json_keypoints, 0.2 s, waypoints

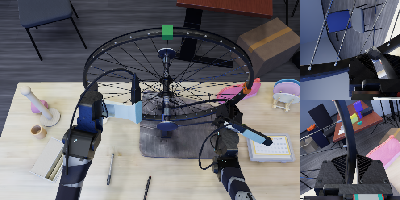R 464 -286 260, 96 -28 2, -25 -88 -40, 18. L 443 225 385, 87 19 -44, -45 -1 -89, 28. Camera 7 1 1117, 48 3 -88, 2 -100 -3
{"right": {"points": [348.6, -252.7, 258.3, 468.6, -269.1, 267.8, 459.3, -302.5, 252.6]}, "left": {"points": [337.8, 201.8, 437.9, 431.9, 224.7, 363.0, 453.8, 225.1, 406.3]}}

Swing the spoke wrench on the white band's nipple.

{"right": {"points": [346.1, -251.5, 259.8, 465.3, -271.0, 269.1, 456.7, -300.8, 255.7]}, "left": {"points": [332.8, 202.0, 444.9, 427.7, 224.7, 371.9, 447.0, 225.0, 409.4]}}
